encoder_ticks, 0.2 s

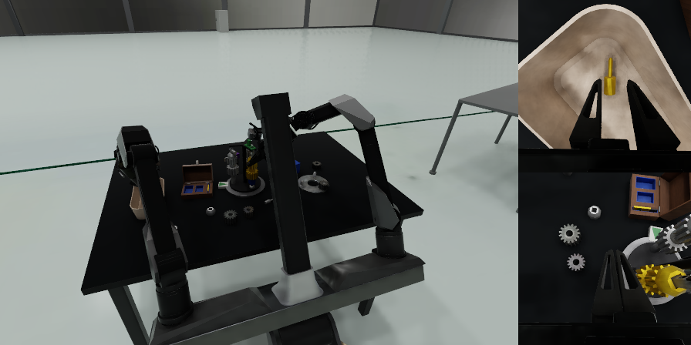R joints 52 97 -86 18 8 -42, 318 30 184, 14 76 -63, 99 -11 8, 0. L joints 18 111 -95 34 -29 50, 460 393 37, 32 -27 -91, -63 -78 1, 25. Camera -512 246 680, 81 -25 -53, -29 -96 0
2643,3154,1072,2255,2134,1570,0,2248,3306,964,2429,1719,2615,25

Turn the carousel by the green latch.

2666,3183,931,2330,2071,1669,0,2273,3271,890,2533,1701,2636,25
